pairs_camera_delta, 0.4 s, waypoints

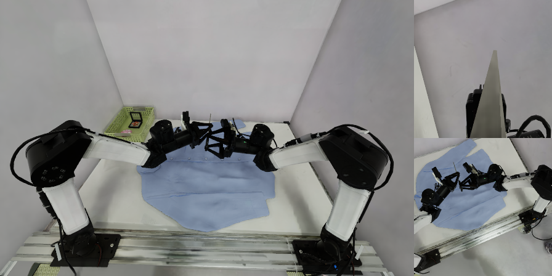R 8 15 617, -99 -11 -3, 8 -51 -86, 93. L 8 -37 651, 87 -36 33, 11 -51 -85, 33. Camera 652, 2 -75 -66

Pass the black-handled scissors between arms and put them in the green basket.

R: position x=+46 y=+2 z=-6 rotation rx=+3.2 ry=-1.0 rz=+1.0 grip=+1 | L: position x=-57 y=+6 z=-19 rotation rx=+1.1 ry=-2.0 rz=+0.0 grip=-7
